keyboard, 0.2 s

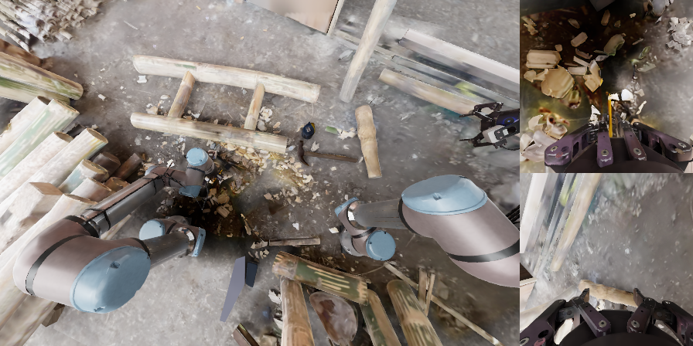R 786 644 346, -16 94 32, 7 33 -94, 88. L -265 958 236, 0 100 -1, -81 0 58, 20. Camera 969, -2 97 25, 100 2 0

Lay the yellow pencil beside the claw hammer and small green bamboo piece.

L> f2 x1
